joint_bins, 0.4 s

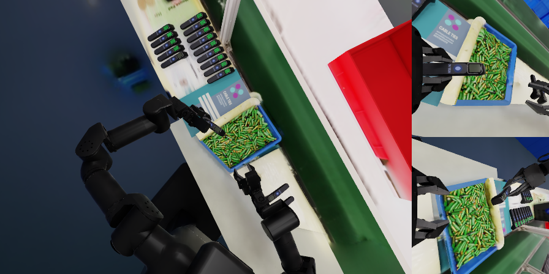R joints -24 -34 51 -127 -50 68 -9, 340 31 130, 31 58 -75, 88 -48 -1, 55. L joints -2 64 -21 -104 4 10 -56, 402 300 117, 21 -51 -83, -98 -8 -20, 31. Camera 305 219 1215, 4 3 -100, 64 -77 0

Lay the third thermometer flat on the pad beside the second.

85 137 167 153 152 110 184 134 106 114 106 125 109 109 104 0
